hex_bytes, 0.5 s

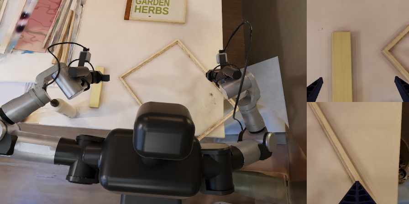R 317 968 468, -8 76 64, 99 0 12, 0. L -261 921 418, 14 85 50, 99 -11 -9, 103. Camera 1052, 1 95 30, 100 -1 0

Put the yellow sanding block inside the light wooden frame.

800800800800800800FFF7907E18D183779284A000
